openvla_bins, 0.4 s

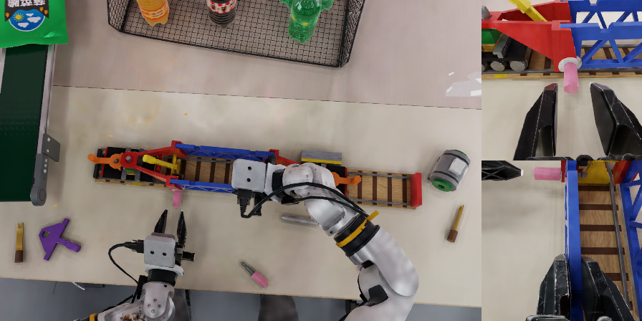R -8 53 804, -69 13 71, 9 -96 26, 8. L -127 104 802, 8 -85 52, 100 9 -1, 24. Camera 850, 0 -26 -97

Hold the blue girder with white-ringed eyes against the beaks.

128 128 128 128 128 128 0 128 128 128 128 128 128 78
